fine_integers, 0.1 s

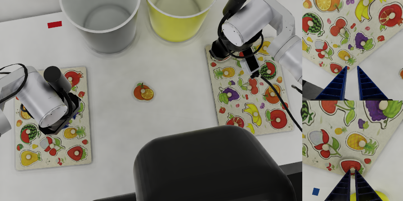R 437 -253 30, 1 1 -100, -36 93 0, 11. L 310 221 81, 0 0 -100, 63 -78 0, 24. Camera 104 31 1112, 21 -4 -98, -20 -98 0
43662,-25316,3037,-5783,30758,48,1139,31029,22084,8104,-29625,-10439,-9,2420

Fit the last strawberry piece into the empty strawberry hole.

43847,-25243,3098,-5764,30726,74,0,31030,22069,8138,-29620,-10456,16,2470
